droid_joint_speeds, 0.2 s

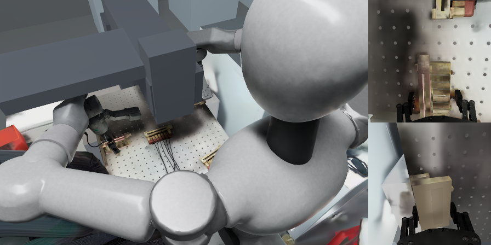R joints 97 15 -125 -55 -6 -42 56, 561 -146 60, 12 -9 -99, 11 99 -8, 53. L joints -90 45 113 -76 -25 17 -54, 501 255 21, 14 -19 -97, -99 5 -15, 69. Camera -132 297 816, 56 -32 -76, -49 -87 0

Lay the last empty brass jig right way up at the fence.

[0.11, 0.03, 0.02, -0.05, 0.10, -0.03, 0.10, 0.82, -0.01, 0.14, -0.02, -0.24, 0.03, 0.12, 0.22, 0.00]
